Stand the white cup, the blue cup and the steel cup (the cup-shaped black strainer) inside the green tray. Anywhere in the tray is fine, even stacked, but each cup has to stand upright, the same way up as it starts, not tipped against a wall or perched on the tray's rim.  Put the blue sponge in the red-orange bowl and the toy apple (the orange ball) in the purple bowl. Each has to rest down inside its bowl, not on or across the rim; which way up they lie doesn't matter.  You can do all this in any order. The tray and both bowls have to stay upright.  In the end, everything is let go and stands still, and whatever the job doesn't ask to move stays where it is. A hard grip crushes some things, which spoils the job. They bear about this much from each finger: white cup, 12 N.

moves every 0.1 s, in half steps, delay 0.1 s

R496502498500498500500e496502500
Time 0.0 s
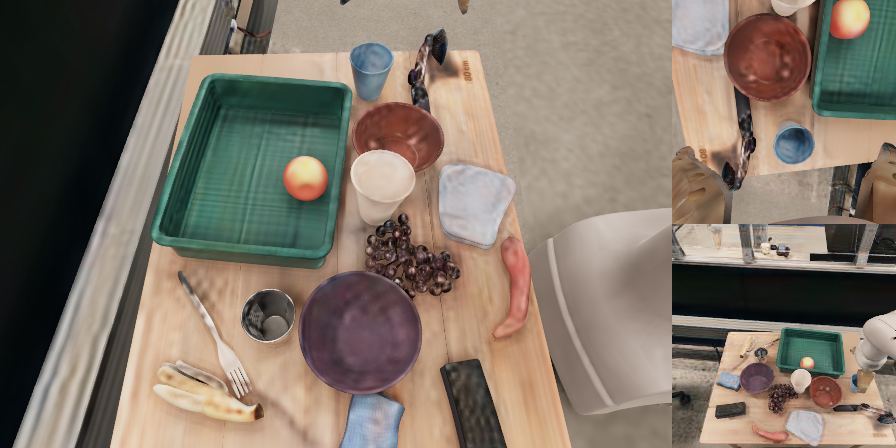C563 R524603385489599495599511496145e619504402

R488506492502490500500e486506500
R476512484502478500500e472514500
R464516476502466500500e458520498
R454522468504458500500e446526496
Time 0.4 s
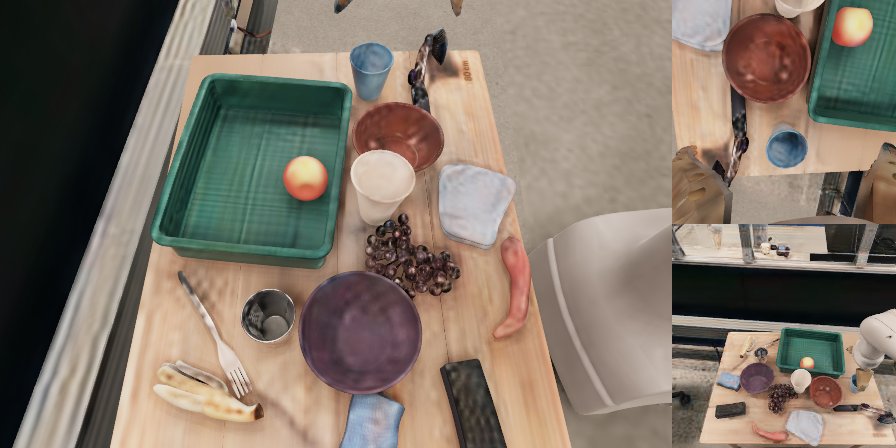C563 R520605383490599495599511512145e614507402

R446528460506452500500e436532493
R442534451504446498500e428536489
R441538441504442498500e422540483
R439542439506440498500e418542479
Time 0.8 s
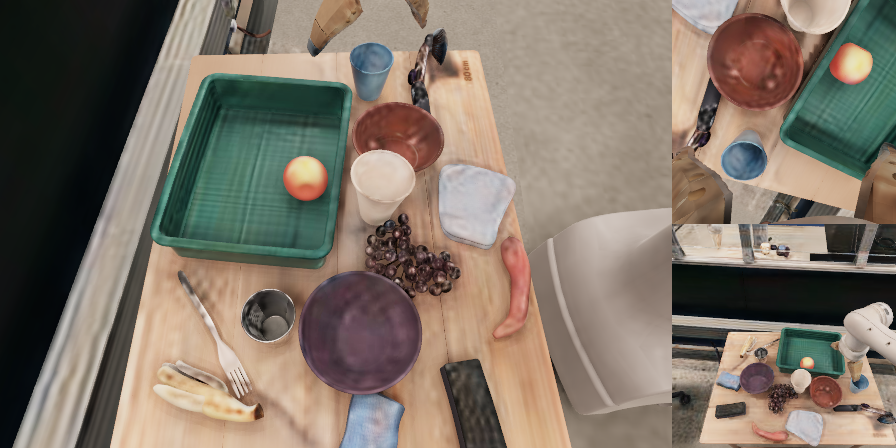C563 R509611374492600496586509550145e602513400

R441544435506438498500e418544475
R443546431506438496500e418544471
R449548432506438496500e420546467
R453548432504442496500e426544465
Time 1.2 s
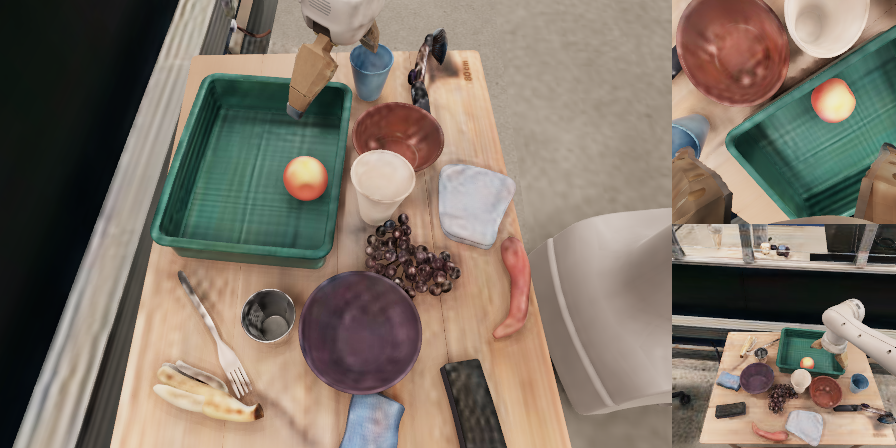C563 R497620362495600497554505584145e586521395

R459544436504446496500e432542465
R465540440504450496500e440538463
R472536446504458496500e448534466
R476530456504466496500e458528470
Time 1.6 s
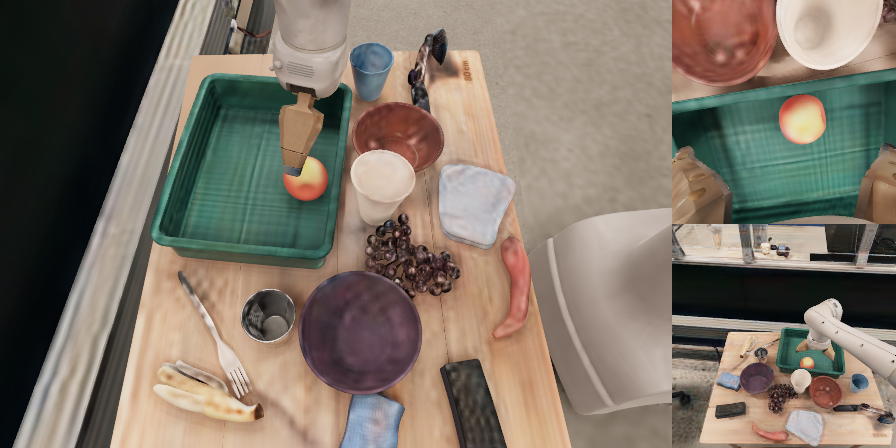C563 R490628351498600499520501598145e575529389

R484524466502476496500e468522478
R490514478500486498500e480512486
R496506492e492504494
hold
